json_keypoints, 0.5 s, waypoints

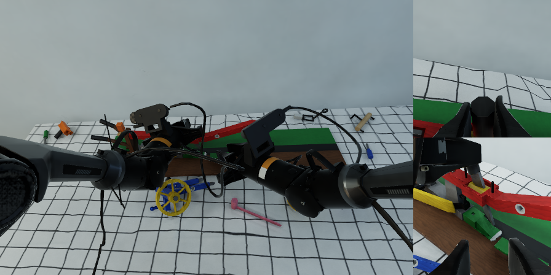R 388 5 117, 73 59 -35, 63 -78 0, 26. L 471 104 128, 92 -24 -31, -12 -93 35, 14. Camera -9 26 550, 72 3 -70, 0 -100 -5
{"right": {"points": [299.8, -65.5, 158.7, 373.0, 23.1, 117.1, 402.0, -12.9, 117.1]}, "left": {"points": [360.9, 132.9, 165.7, 469.0, 88.2, 134.1, 473.2, 120.2, 122.1]}}

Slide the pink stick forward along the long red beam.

{"right": {"points": [300.1, -66.3, 158.5, 373.4, 22.7, 117.8, 402.6, -13.8, 117.6]}, "left": {"points": [361.2, 133.3, 164.8, 467.9, 82.4, 133.8, 473.7, 125.3, 117.8]}}
